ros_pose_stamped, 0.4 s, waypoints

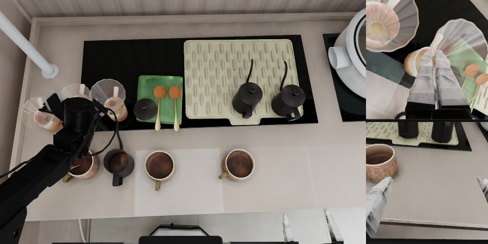R 130 -322 136, 98 7 -17, 7 -100 4, 101. L 425 237 153, 78 6 -62, 44 -76 48, 5. Camera 154 -1 853, 30 -1 -95, 0 -100 1
right_pose: {position: {x: 0.1298, y: -0.3217, z: 0.1357}, orientation: {x: -0.765, y: -0.040, z: -0.642, w: 0.010}}
right_gripper: {position: 0.1010}
left_pose: {position: {x: 0.4253, y: 0.2367, z: 0.1527}, orientation: {x: 0.840, y: 0.326, z: 0.415, w: 0.127}}
left_gripper: {position: 0.0047}

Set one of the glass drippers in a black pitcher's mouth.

right_pose: {position: {x: 0.1298, y: -0.3217, z: 0.1356}, orientation: {x: -0.765, y: -0.040, z: -0.642, w: 0.010}}
left_pose: {position: {x: 0.3280, y: 0.2248, z: 0.1802}, orientation: {x: 0.840, y: 0.326, z: 0.414, w: 0.131}}
left_gripper: {position: 0.0000}
